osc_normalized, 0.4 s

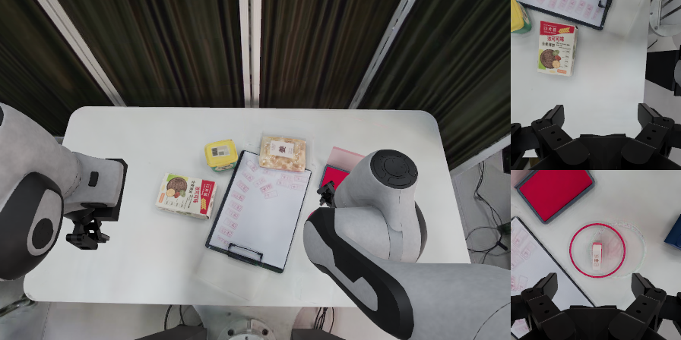R 371 -212 128, 2 3 -100, -81 -58 -3, 85. L 326 261 299, 0 1 -100, -100 -1 0, 85. Camera 176 -21 888, 38 1 -92, 2 -100 0

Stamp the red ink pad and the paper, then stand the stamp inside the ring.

[-0.003, -0.002, -0.006, -0.004, 0.005, 0.001, -1.00, 0.000, 0.000, 0.000, 0.000, 0.000, 0.000, -1.00]
